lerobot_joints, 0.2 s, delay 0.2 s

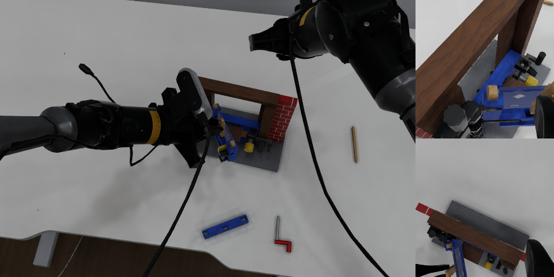R joints 30 102 -97 -4 58 13, 411 -81 332, 46 20 -87, 32 -95 -5, 15. L joints -29 107 -48 69 -26 -44, 333 17 169, 36 -69 -63, -88 -48 1, 8. Camera 5 -17 886, 39 5 -92, 13 -99 0
{"right_j1.pos": 30.0, "right_j2.pos": 101.9, "right_j3.pos": -97.0, "right_j4.pos": -3.6, "right_j5.pos": 57.9, "right_j6.pos": 13.2, "right_grip.pos": 15, "left_j1.pos": -28.6, "left_j2.pos": 107.0, "left_j3.pos": -48.2, "left_j4.pos": 69.3, "left_j5.pos": -25.8, "left_j6.pos": -43.8, "left_grip.pos": 8}

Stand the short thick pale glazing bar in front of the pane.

{"right_j1.pos": 30.0, "right_j2.pos": 101.9, "right_j3.pos": -97.0, "right_j4.pos": -3.6, "right_j5.pos": 57.9, "right_j6.pos": 13.2, "right_grip.pos": 14, "left_j1.pos": -28.9, "left_j2.pos": 107.1, "left_j3.pos": -47.6, "left_j4.pos": 66.3, "left_j5.pos": -24.9, "left_j6.pos": -40.7, "left_grip.pos": 0}
